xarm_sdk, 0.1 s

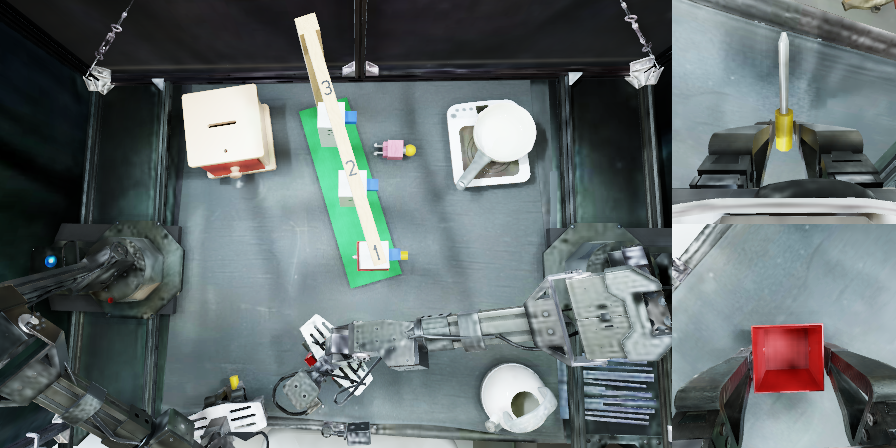R -172 67 40, -34 35 -87, 74 67 -2, 52. L -228 236 57, 18 6 -98, -26 97 1, 14. Camera 3 2 851, 11 5 -99, 1 -100 -5
right.set_servo_cartesian([-172.4, 67.5, 39.8, -178.7, -29.4, 131.4])
right.set_gripper_position(674)
left.set_servo_cartesian([-228.0, 235.5, 57.3, 179.5, 10.9, -164.9])
left.set_gripper_position(185)

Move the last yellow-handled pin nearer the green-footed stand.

right.set_servo_cartesian([-170.3, 69.1, 37.9, -178.7, -28.9, 130.9])
right.set_gripper_position(512)
left.set_servo_cartesian([-229.0, 235.2, 57.4, 179.4, 10.8, -164.9])
left.set_gripper_position(0)
